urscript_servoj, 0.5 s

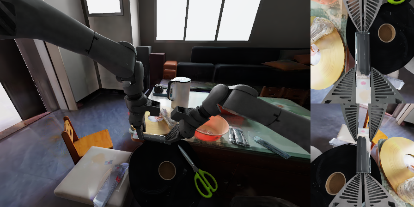R joints 0 -55 -48 -124 18 -56 57, 513 -37 79, 24 53 -81, 97 -10 22, 4. L joints -82 26 133 -109 -67 44 -34, 522 87 107, 21 -5 -98, -97 11 -22, 41. Base. Camera 31 23 531, 89 0 -45, 0 -100 0
servoj([0.0033, -0.9614, -0.8330, -2.1679, 0.3213, -0.9843, 1.0022]) # right
rq_move(247) # right
servoj([-1.4353, 0.4492, 2.3281, -1.9017, -1.1714, 0.7599, -0.5914]) # left
rq_move(168) # left
set_base([0.000, 0.000, 0.0000])

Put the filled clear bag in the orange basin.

servoj([-0.0017, -1.0397, -0.7636, -2.1785, 0.3653, -0.9650, 1.0336]) # right
rq_move(179) # right
rq_move(255) # left
